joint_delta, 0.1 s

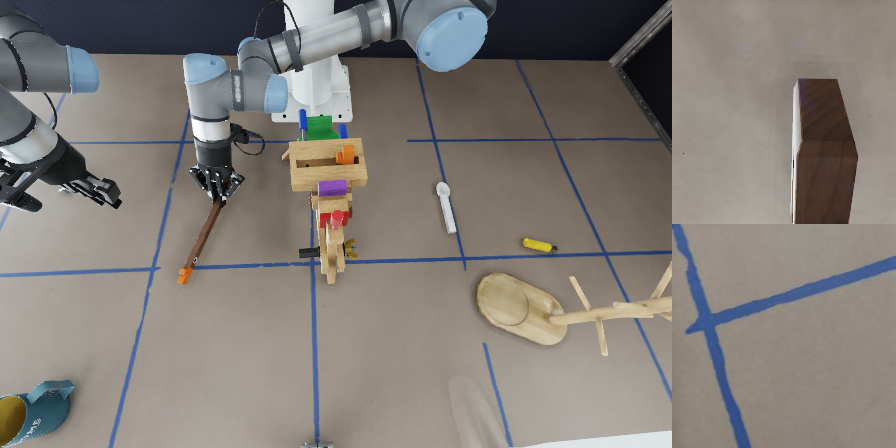R joints 54 -81 108 -87 123 64, 485 -440 151, 1 -1 -100, -31 -95 0, 32. L joints -15 -166 -47 -115 -75 118, 439 -242 57, 45 -15 -88, 30 95 -1, 15. Camera 807 5 703, -41 7 -91, 6 100 5

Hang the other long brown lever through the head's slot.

R500500500500500500501 L500503493506500500486
